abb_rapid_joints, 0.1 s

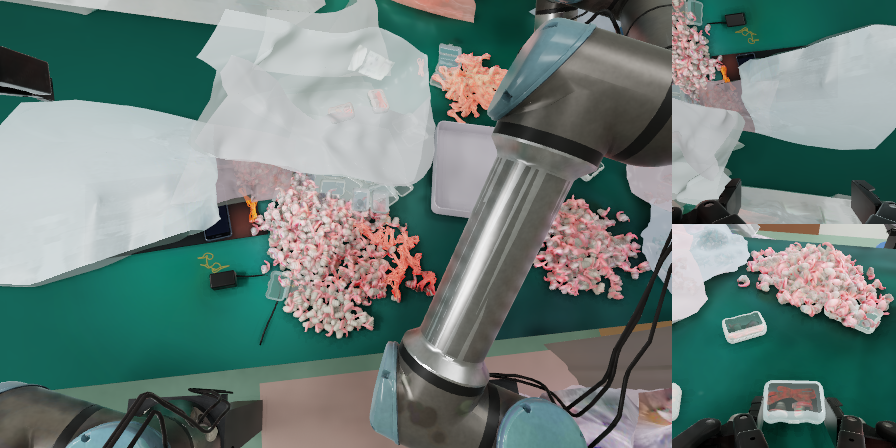R joints 65 -34 54 -71 -114 -28, 597 -502 34, -69 -12 -72, -18 98 1, 54. L joints 72 -127 112 -103 -81 -16, 373 313 432, 48 1 -88, -1 100 1, 88. Camera 90 11 771, 36 -5 -93, -5 -100 4
T_ROB_R: MoveAbsJ [64.9,-34.2,53.7,-71.3,-113.5,-27.8], vmax, fine, tool0;
T_ROB_R: g_MoveTo 53.8;
T_ROB_L: MoveAbsJ [72.2,-126.5,112.0,-102.5,-80.8,-16.1], vmax, fine, tool0;
T_ROB_L: g_MoveTo 87.6;

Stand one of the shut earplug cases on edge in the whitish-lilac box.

T_ROB_R: MoveAbsJ [64.2,-48.5,70.3,-86.7,-105.8,-47.1], vmax, fine, tool0;
T_ROB_R: g_MoveTo 13.3;
